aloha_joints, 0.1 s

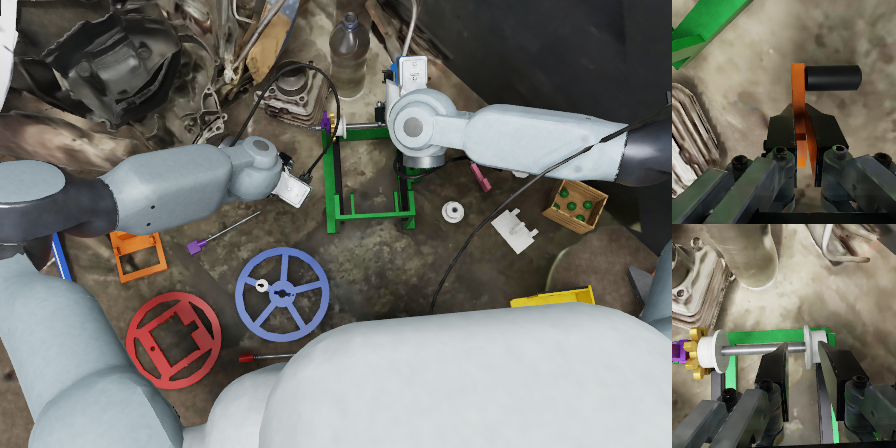R joints 2 55 -66 97 121 -8 63, 528 -99 240, 47 -1 -88, -3 -100 0, 21. L joints -2 -56 86 -83 8 23 33, 459 127 91, 25 -10 -96, -76 59 -26, 8. Camera 104 48 1194, 22 -2 -98, -9 -100 0
[-0.034, -0.981, 1.501, -1.441, 0.141, 0.397, 0.569, 0.08, 0.029, 0.956, -1.159, 1.694, 2.104, -0.148, 1.092, 0.21]

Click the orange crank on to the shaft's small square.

[-0.087, -1.025, 1.566, -1.432, 0.234, 0.352, 0.603, 0.00, 0.029, 0.955, -1.159, 1.694, 2.104, -0.148, 1.092, 0.22]
